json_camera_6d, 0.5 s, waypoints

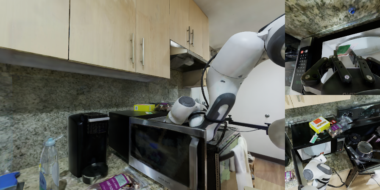R 139 265 749, -18 70 69, -97 -1 -24, 38. Camera 353, 0 -100 4
{"arm": {"position": [0.139, 0.265, 0.749], "rotation": [0.165, 0.715, -0.679, -0.970, -0.005, -0.242], "gripper": 0.038}}

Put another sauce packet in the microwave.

{"arm": {"position": [0.032, 0.312, 0.809], "rotation": [0.243, 0.716, -0.654, -0.934, -0.008, -0.357], "gripper": 0.024}}
